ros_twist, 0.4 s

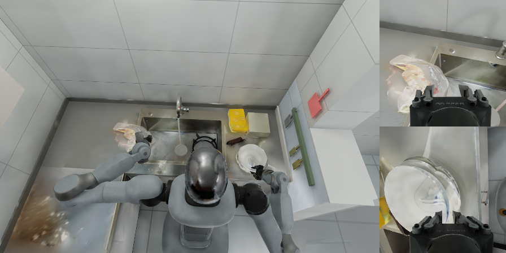R 261 -343 267, 46 21 -86, -89 16 -43, 22. L 411 371 385, 68 18 -71, 26 -97 0, 54. Camera -199 40 1590, 50 3 -86, 5 -100 0

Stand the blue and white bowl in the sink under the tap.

right_twist: {linear: {x: 0.000, y: -0.001, z: 0.001}, angular: {x: 0.00, y: 0.00, z: 0.00}}
right_gripper: {position: 0.000}
left_twist: {linear: {x: 0.001, y: 0.001, z: 0.000}, angular: {x: 0.00, y: 0.00, z: 0.00}}
left_gripper: {position: 0.054}
